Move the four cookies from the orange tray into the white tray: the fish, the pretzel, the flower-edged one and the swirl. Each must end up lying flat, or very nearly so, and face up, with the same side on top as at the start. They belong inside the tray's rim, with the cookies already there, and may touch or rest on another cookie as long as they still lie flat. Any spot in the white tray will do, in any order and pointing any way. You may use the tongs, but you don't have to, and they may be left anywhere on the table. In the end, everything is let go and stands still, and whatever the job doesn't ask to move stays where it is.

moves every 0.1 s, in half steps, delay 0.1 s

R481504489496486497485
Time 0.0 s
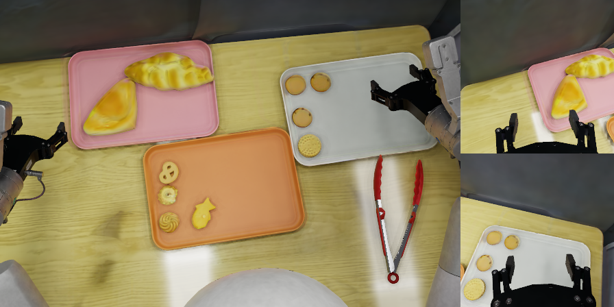C575 R576742349469561573592499540071e587733229 L418741326512558580599500486071e445735210

R463510477491472495485
R457516472489466492490
R456516470489466492500
R456516470489466490500
R455516472489464488500
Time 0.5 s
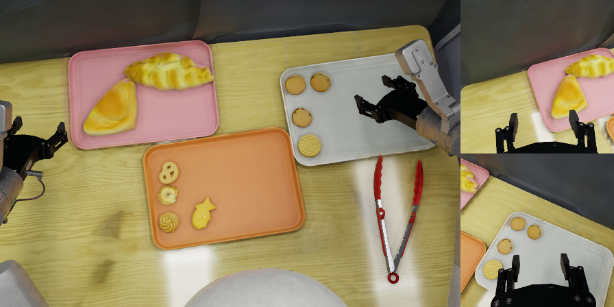C575 R564745342454569556577500564057e598728231 L418741326512558580599500486071e445735210

R455514472489464488500e567462529
R457512474491464489500e568456533
R461514473494464487500
R459514472494464487500
R457512474494464487500e544456550
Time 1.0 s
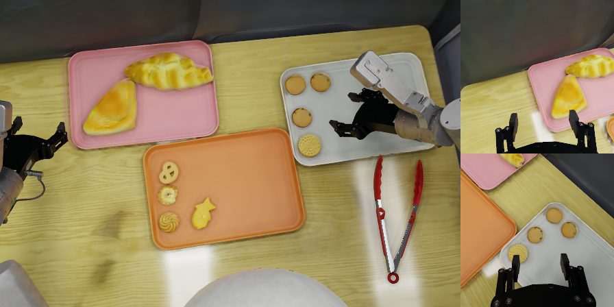C575 R550750333445578530548500588057e612719241 L418741326512558580599500486071e445735210

R457510476494464487500e543450556
R463512477496464483500
R459510476498464486500
R457508478500466488500
R455508478500466488500e508460562
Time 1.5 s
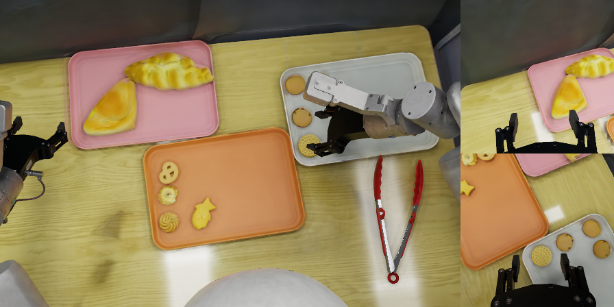C575 R538753325448585508517501599057e616710254 L418741326512558580599500486071e445735210

R455510478500464486500e505456567
R462510483502464482500
R456506482502464486500
R451506477502464488500
R451510477504464488500e476474559
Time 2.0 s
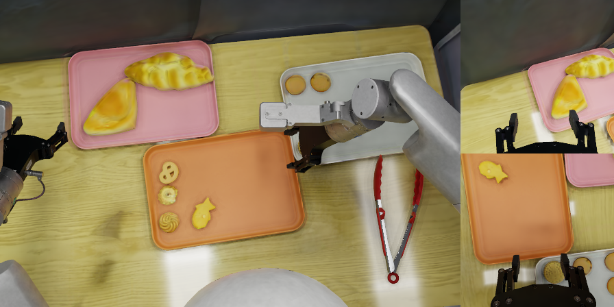C575 R526757317460591493484501599057e612705268 L418741326512558580599500486071e445735210

R449510477504464488500e474468561
R456508484506464487500
R450508481508464489500
R451510477508464489500
R453510475508464487500e454464558
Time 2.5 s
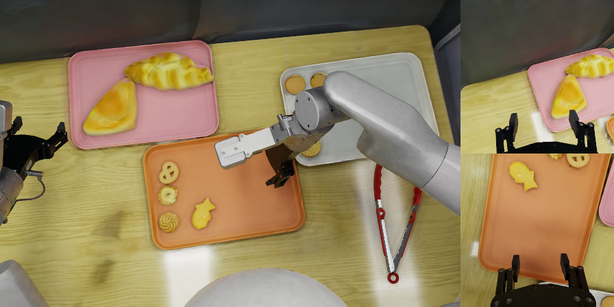C575 R514762310474595485453501588057e602699282 L418741326512558580599500486071e445735210

R452510479508464487500
R450510481510464489500
R449512477509464491500
R451514475509462491500
R453516477512462489500e434470538
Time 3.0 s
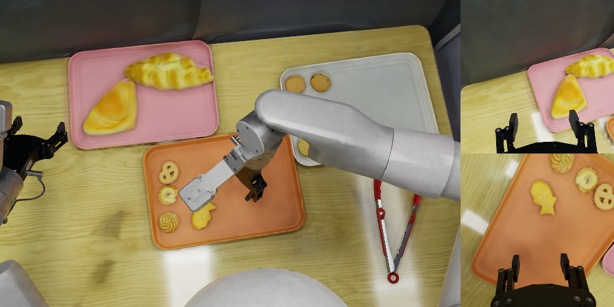C575 R502766303488598487427501568057e588694292 L418741326512558580599500486071e445735210

R453516475511464491500e433468535
R453516477511464491500
R456516480511466493500
R470510486508478497500
R477510489506482497500e459466517
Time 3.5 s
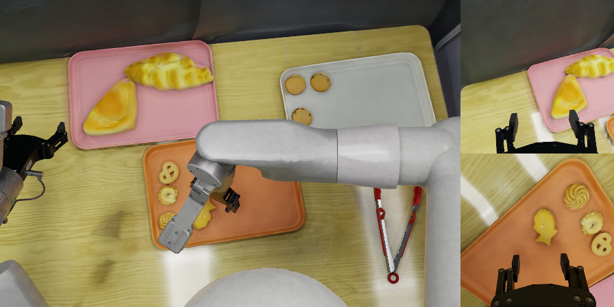C575 R493769298496600492412500547057e575690298 L418741326512558580599500486071e445735210

R477514489507482495500e455458520
R478508497509482495500
R482506496506486499500
R488508496504490499500
R490510497504490499500e472464510
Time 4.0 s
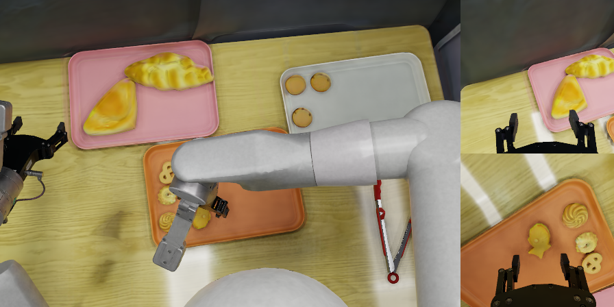C575 R488773294499600496406500535057e566684300 L418741326512558580599500486071e445735210

R490508497504490499500e470456512
R493504507506490497500
R494508503504492499500
R496512499504492499500
R498508500e483476504
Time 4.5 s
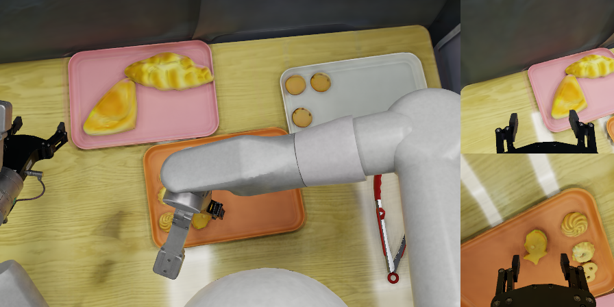C575 R487775293500600499404501527057e562680301 L418741326512558580599500486071e445735210

Re487476504
R499496510
R499498504
hold
hold
